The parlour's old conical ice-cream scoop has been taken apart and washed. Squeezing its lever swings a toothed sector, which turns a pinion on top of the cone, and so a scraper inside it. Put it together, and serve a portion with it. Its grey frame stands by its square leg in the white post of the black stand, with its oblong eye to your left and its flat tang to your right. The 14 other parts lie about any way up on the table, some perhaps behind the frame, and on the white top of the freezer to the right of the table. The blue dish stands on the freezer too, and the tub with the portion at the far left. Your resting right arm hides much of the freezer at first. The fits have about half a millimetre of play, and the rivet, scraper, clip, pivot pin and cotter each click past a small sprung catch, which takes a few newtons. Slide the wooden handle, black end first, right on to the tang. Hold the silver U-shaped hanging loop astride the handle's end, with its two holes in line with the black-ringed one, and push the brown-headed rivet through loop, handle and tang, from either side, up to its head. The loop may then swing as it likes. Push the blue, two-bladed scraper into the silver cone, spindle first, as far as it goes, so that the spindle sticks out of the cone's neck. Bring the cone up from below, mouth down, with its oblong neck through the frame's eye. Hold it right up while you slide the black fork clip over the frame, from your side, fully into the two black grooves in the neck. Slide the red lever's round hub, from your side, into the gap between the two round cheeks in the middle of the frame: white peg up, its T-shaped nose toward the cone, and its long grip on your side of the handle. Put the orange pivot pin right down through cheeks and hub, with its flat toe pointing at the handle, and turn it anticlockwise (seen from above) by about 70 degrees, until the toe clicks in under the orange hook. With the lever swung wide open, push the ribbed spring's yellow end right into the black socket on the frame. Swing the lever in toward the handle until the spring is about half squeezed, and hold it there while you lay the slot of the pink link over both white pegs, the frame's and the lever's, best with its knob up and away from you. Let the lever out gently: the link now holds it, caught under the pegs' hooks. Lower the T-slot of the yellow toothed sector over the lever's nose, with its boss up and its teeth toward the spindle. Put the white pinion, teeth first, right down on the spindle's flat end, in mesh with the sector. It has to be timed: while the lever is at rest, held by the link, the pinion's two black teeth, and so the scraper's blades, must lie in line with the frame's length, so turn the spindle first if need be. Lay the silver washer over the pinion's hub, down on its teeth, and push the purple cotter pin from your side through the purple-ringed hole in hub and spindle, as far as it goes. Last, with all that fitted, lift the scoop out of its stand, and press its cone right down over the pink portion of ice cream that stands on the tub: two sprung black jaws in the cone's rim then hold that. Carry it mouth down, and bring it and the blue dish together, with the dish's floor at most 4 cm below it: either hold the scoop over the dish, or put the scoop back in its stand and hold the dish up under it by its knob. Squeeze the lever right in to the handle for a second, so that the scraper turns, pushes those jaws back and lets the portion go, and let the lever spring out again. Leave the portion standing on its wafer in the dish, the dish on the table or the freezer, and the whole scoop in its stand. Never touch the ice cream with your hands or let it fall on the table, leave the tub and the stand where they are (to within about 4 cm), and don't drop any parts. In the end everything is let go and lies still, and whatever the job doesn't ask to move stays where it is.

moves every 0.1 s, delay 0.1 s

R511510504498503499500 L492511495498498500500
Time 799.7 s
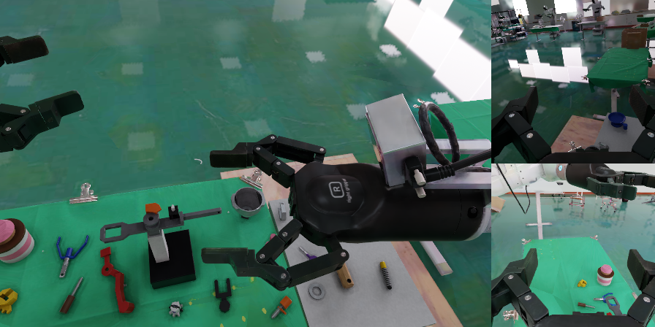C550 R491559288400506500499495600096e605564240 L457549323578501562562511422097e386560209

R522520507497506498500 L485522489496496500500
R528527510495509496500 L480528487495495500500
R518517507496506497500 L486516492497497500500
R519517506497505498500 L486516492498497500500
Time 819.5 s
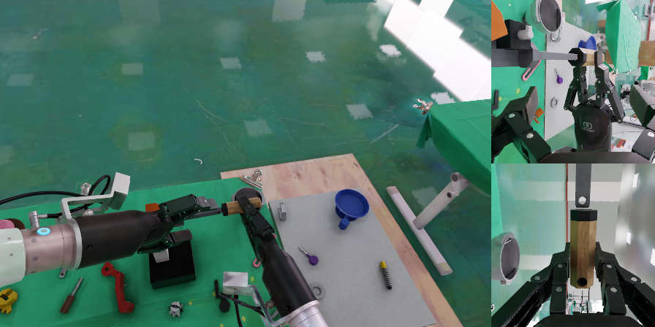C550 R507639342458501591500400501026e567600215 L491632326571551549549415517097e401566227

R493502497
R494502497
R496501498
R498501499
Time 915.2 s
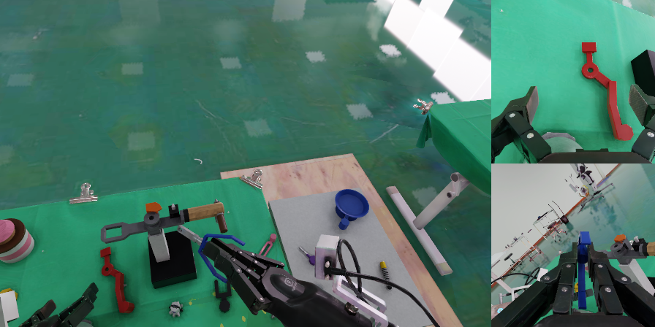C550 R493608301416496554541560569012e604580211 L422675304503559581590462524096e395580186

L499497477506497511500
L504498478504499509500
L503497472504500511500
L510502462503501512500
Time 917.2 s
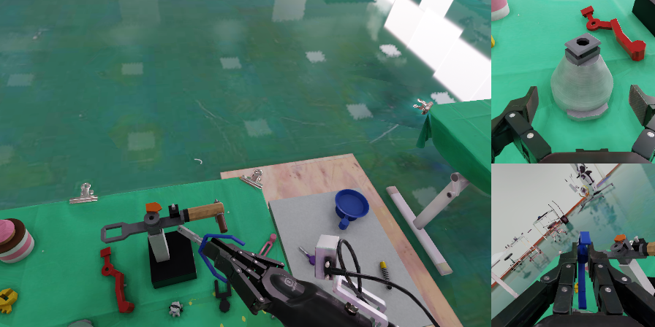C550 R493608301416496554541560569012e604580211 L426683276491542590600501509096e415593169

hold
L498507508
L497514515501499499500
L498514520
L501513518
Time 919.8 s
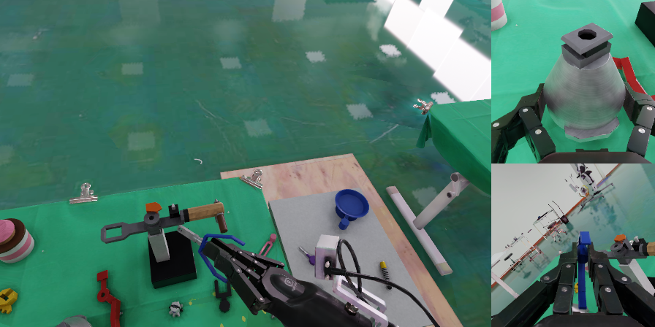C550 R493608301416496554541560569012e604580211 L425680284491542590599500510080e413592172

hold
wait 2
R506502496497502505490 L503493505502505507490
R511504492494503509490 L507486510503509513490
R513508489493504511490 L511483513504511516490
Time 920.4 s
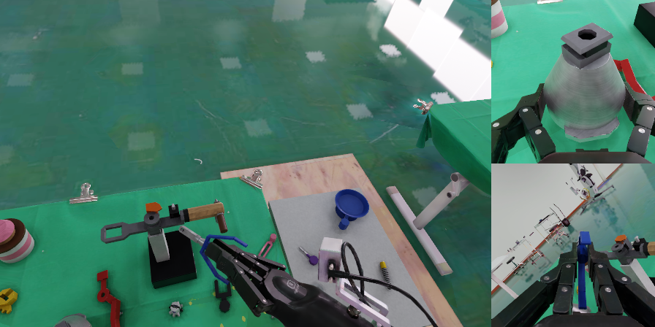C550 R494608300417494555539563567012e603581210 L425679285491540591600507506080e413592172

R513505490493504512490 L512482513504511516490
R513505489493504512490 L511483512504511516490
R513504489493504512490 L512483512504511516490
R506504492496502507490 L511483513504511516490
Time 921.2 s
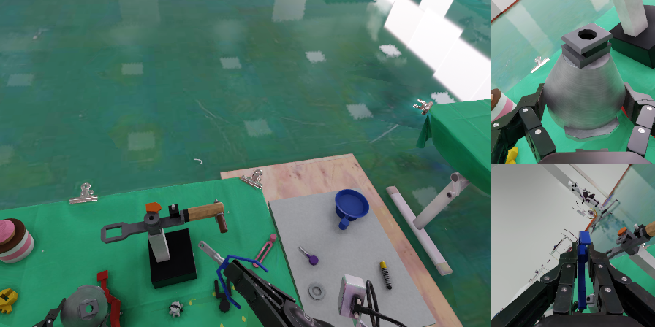C550 R501611295423484561528578556012e596587203 L433664295504528596584552482080e410591176

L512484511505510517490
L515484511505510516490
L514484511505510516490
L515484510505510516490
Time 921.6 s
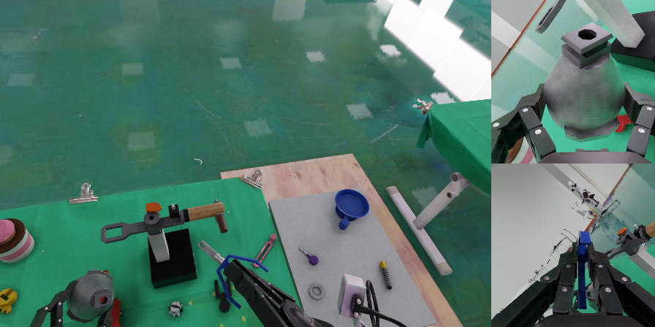C550 R501611295423484562528578556012e596587203 L437657300511522597565572476080e408590179

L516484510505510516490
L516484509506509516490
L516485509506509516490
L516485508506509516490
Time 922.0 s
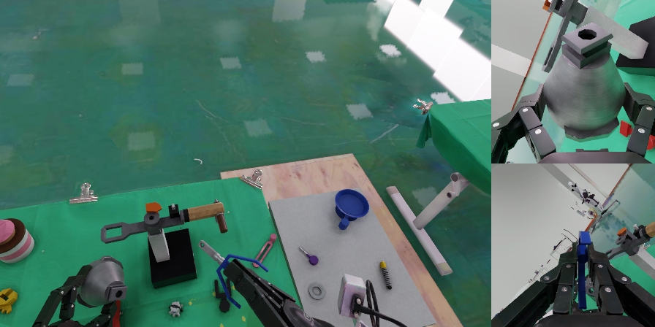C550 R501611295423484562528578556012e596587203 L443650304518518597543587476080e405588182

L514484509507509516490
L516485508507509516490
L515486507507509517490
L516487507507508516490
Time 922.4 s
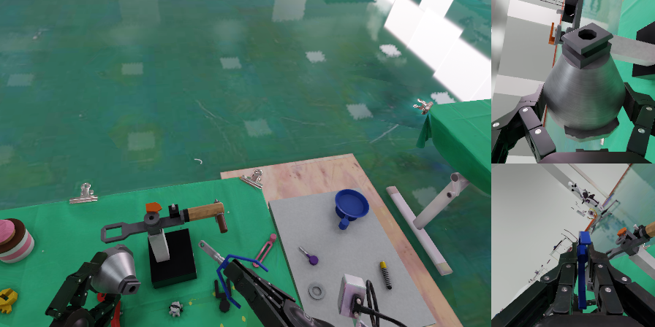C550 R501611295423484562528578556012e596587203 L449644308527513595518597482080e403587185

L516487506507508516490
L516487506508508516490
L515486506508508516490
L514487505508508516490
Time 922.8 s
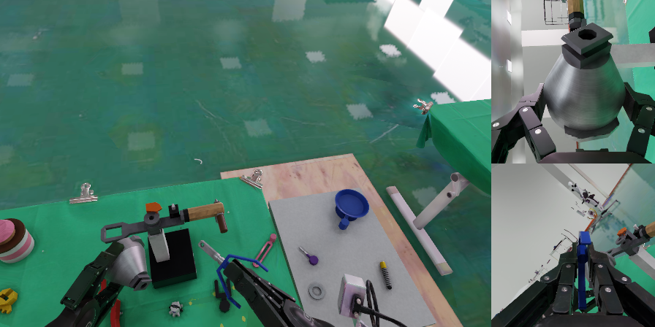C550 R501611295423484562528578556012e596587203 L454638311534510593493599492080e401585188

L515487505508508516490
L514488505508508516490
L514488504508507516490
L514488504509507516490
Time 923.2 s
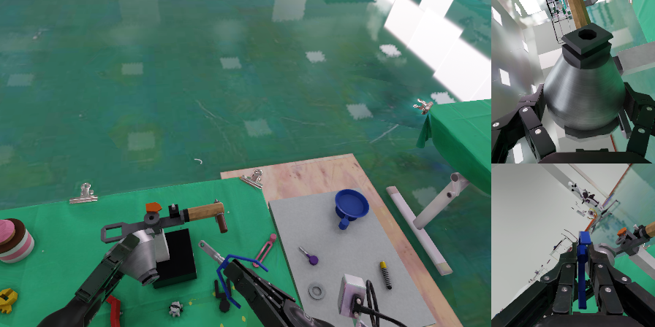C550 R501611295423484562528578556012e596587203 L460632313542508590469595506080e399583191

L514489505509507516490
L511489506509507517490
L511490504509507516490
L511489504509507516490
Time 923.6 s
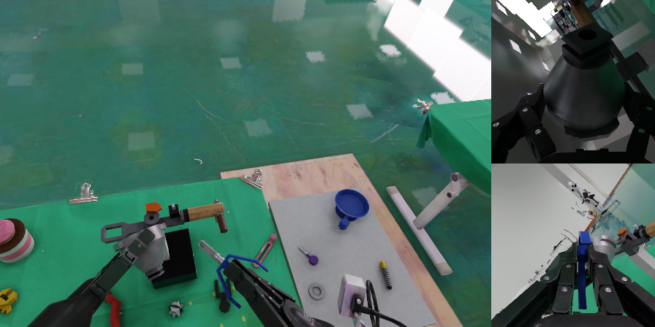C550 R501611295423484562528578556012e596587203 L465627315549506587450583522080e397581194

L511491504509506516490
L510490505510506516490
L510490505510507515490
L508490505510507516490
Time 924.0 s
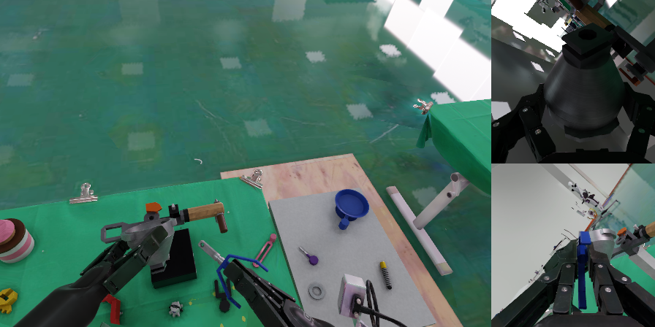C550 R501611295423484562528578556012e596587203 L469622317555506583435566538080e395578197

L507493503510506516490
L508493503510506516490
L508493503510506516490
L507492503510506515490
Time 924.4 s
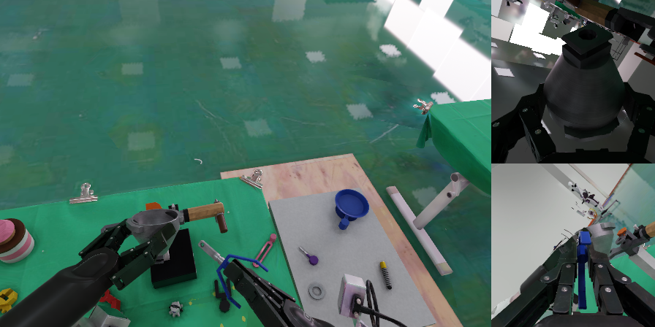C550 R501611295423484562528578556012e596587203 L472618319561507579426543553080e393575201

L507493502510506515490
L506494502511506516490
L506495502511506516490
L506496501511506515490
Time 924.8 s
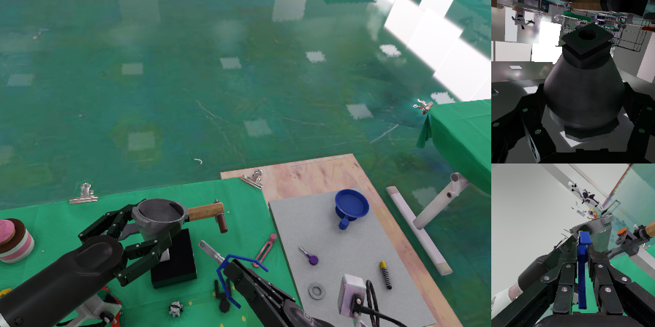C550 R501611295423484562528578556012e596587203 L474615320565508576425520563080e392572204

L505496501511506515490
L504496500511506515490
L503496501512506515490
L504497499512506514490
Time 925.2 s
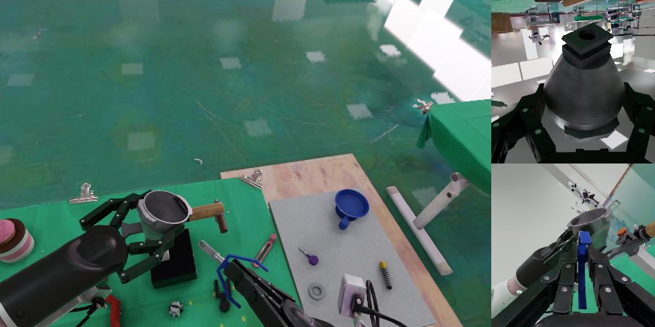C550 R501611295423484562528578556012e596587203 L477613320570511571430489571080e390569207

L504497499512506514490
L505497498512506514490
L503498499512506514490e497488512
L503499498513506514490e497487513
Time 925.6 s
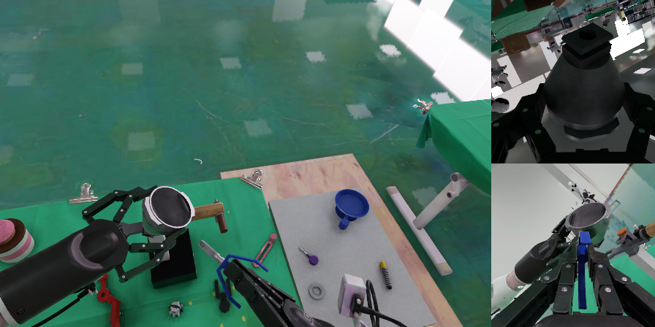C550 R501611295423484562528578556012e596587203 L479611319573513567441463572080e390566209

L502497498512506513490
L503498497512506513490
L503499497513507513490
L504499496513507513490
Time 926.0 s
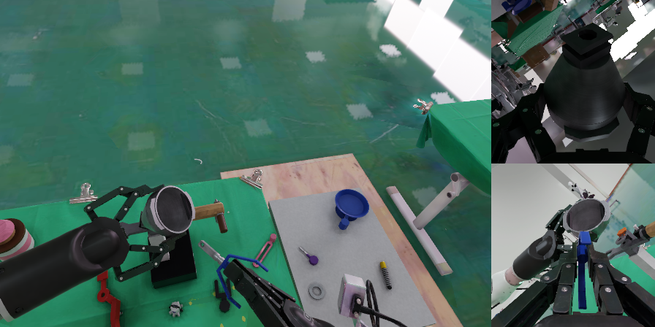C550 R501611295423484562528578556012e596587203 L480610318576515563455442568080e389562213

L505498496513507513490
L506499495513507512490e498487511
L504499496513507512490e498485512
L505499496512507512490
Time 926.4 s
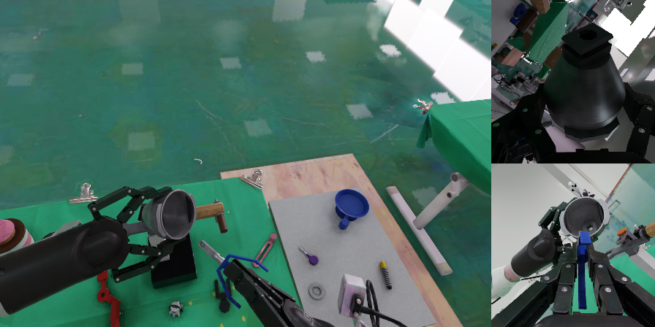C550 R501611295423484562528578556012e596587203 L481610316579518558475422558080e388559215

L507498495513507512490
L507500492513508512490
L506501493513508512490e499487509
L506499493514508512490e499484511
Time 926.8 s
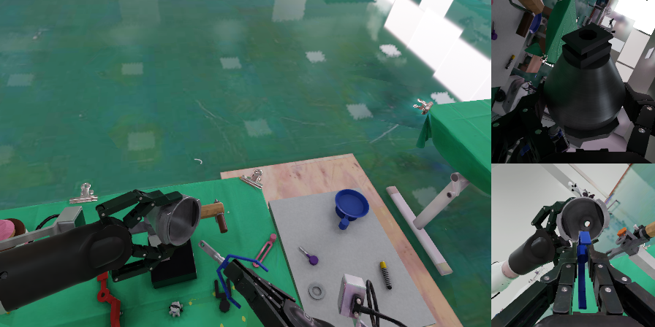C550 R501611295423484562528578556012e596587203 L484610313582522553497409541080e388555218

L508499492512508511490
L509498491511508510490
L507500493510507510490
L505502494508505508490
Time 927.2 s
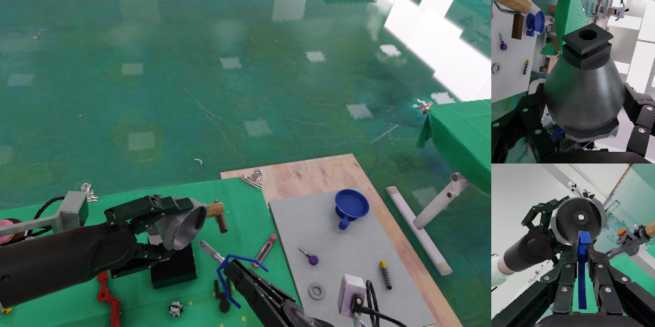C550 R501611295423484562528578556012e596587203 L487609310584525547515404523080e388550221

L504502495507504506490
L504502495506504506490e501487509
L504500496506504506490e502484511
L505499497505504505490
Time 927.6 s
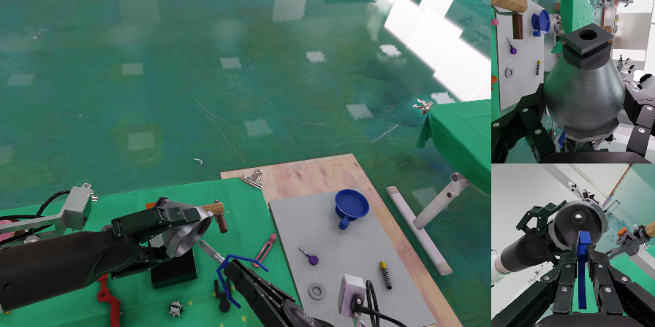C550 R501611295423484562528578556012e596587203 L489609308585528545526404511080e387547223

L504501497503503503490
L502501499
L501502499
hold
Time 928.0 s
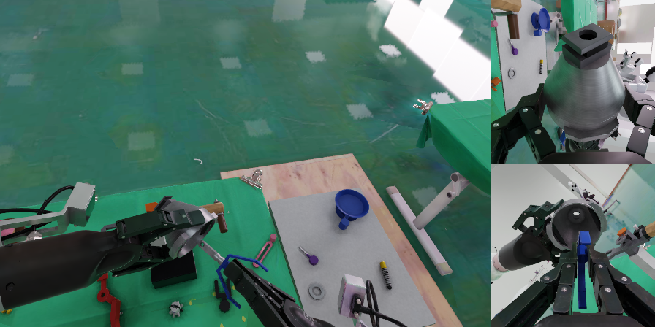C550 R501611295423484562528578556012e596587203 L490609307585530543529405507080e387545224

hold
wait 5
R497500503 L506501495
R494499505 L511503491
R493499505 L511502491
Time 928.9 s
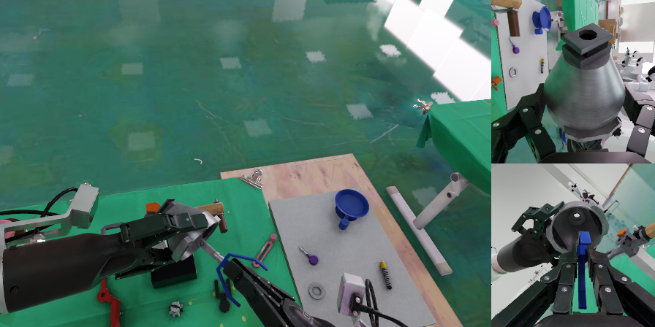C550 R501611296423484562529578556012e596588204 L492610305585530542530405507080e387545224

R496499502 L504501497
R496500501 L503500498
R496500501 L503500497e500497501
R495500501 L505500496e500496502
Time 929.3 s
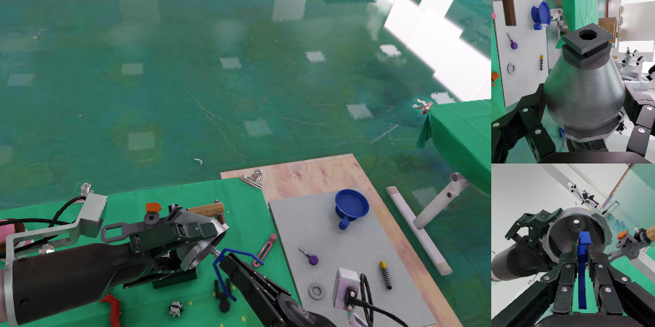C550 R499611297423484562529578556012e595588204 L495611303585530543530405507080e387545223

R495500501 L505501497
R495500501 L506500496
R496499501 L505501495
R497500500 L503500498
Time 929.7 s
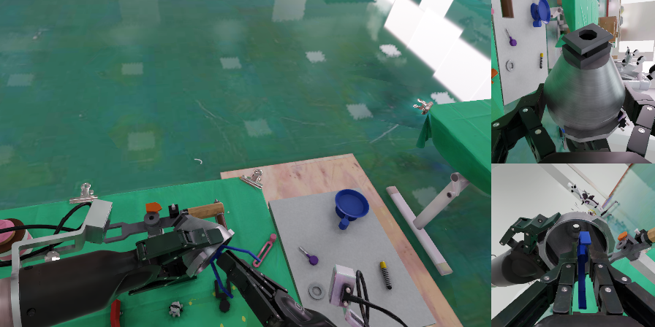C550 R498610298423484562529578556012e595588205 L497611300585530542530405507080e387545223

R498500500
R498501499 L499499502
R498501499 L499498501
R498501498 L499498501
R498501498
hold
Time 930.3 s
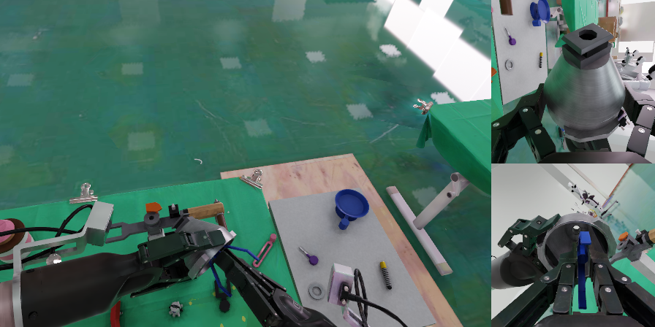C550 R497610298423484562529578556012e595588205 L498611300585530543530405507080e387545223

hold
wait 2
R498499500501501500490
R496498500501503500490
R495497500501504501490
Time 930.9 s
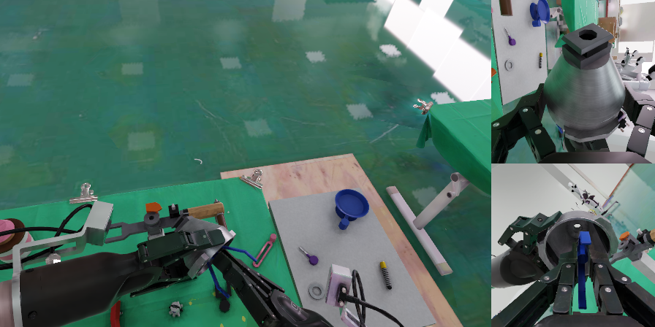C550 R496610298424483562529577557012e594589204 L498611300585530543530405507080e387545223

R496498501502504502490
R498499501501503501490
hold
R501499501
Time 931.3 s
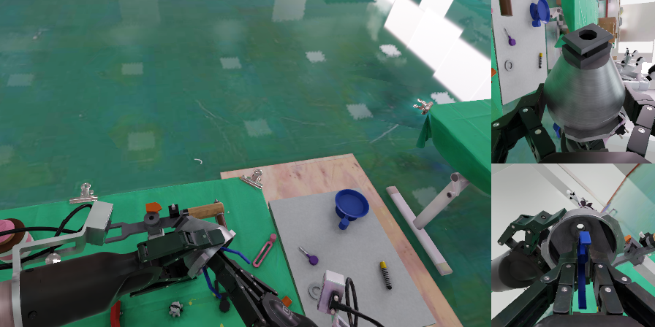C550 R494610298426481565530577557012e591591202 L498611300585530543530405507080e387545223

R502500502
R502500502
R502500502
hold
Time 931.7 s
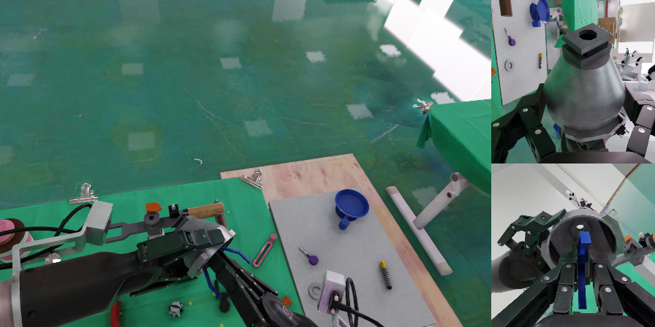C550 R495610298426481565531577556012e591591201 L497611301585530543530405507080e387545223

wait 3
R500498501501502502490
R501498502502503503490
R499498501502502502490
R498498500
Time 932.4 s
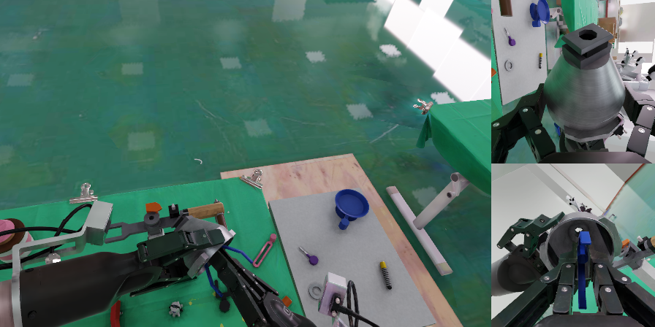C550 R495609298428479567531577557012e589592201 L497611300585530543530405507080e387545223

hold
hold
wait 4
R499500502500500500506
R497499503
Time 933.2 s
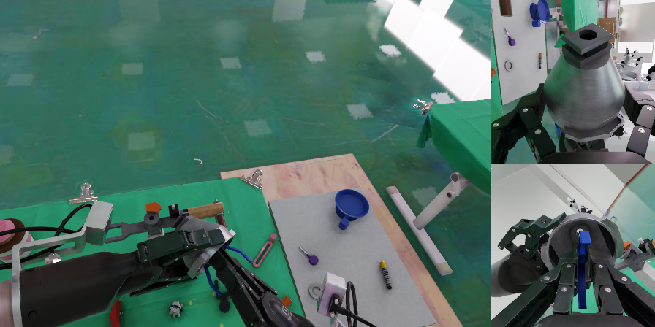C550 R495609299429478567531576557012e588593201 L497611300585530543530405507080e387545223

R495499504
R495498504500499501500
R495498505
R494498505
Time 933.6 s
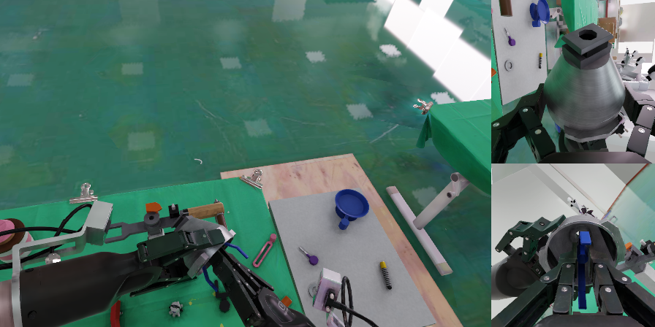C550 R493608300429478567530576558012e587593202 L498611300585530543530405507080e387545223

R495498504
R498499502
hold
hold
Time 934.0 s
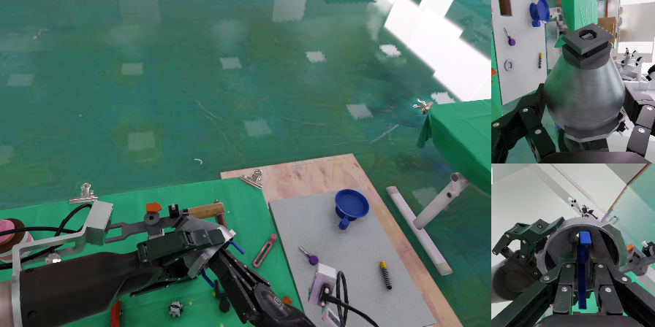C550 R492608301429478566530576558012e586594203 L498611300585530543530405507080e387545223

hold
R496498503
R492497507
R491496509
R491496508
R495498505
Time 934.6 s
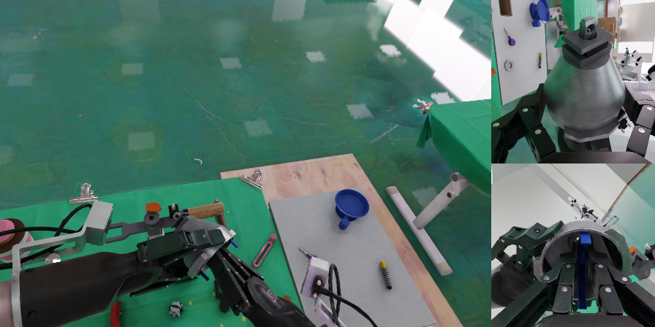C550 R490607303428478566530576558012e586594204 L498611300585530543530405507080e387545223

R496498505
R495498505
R495497505
R495497505
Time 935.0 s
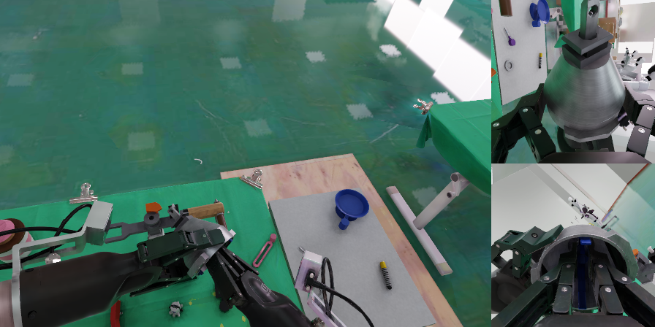C550 R487607306428478566530576558012e584595206 L497611300585530543530405507080e387545223

R495497506
R496497505
R498497503 L502499498
R499497502 L503500497
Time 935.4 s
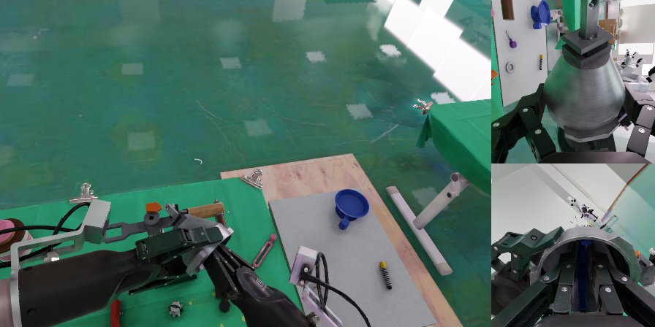C550 R486606307428478566530576557012e584595206 L497611301585530544530405507080e386545223

R499497502 L503500497
R499497502 L503500497
R499497501 L503500497
R499497501 L503500497
R499498501 L503500497
R499498501 L503500497
R499498501 L503500497
R499497501 L503500497
R500497501 L503499497
R500497501 L503499497
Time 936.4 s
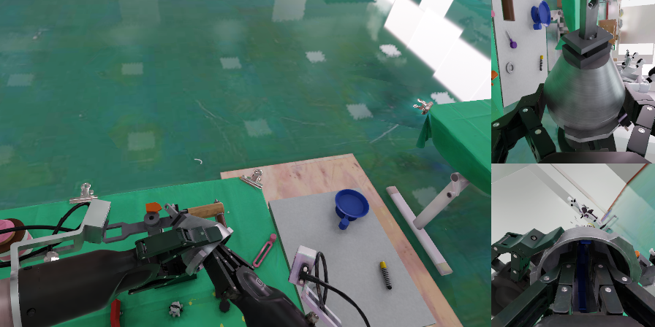C550 R486606307428478566530576557012e584595207 L497611302585530544530405507080e386545223

R500497501 L503499497
R501498500500500500490 L503499497
R502498499 L503499497
R502499499500500500514 L503500497
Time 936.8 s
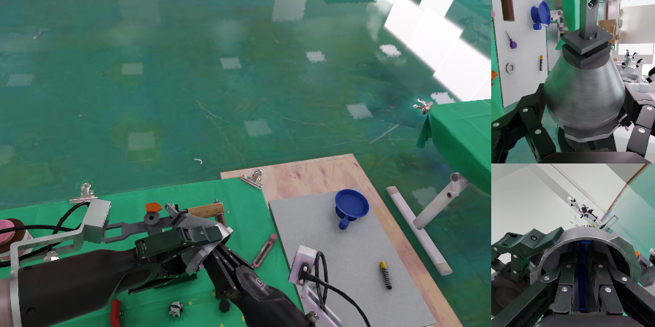C550 R486606307428478566530576557012e584595206 L497611302585530544530405507080e386545223

R501499499501500500508 L503501497
R501499500501500500505 L502501498
L498501502
L497501502
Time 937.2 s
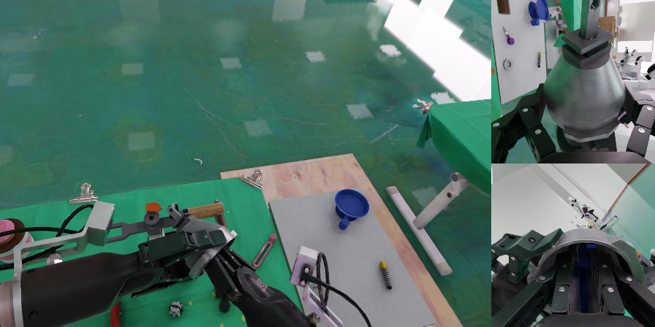C550 R486606307428478566530576558018e584595206 L498611300586530543530405507080e387545223

L498501502
R505501497 L498500502
R509503493 L498500502
R515505487 L498500502
R516508484 L498501502
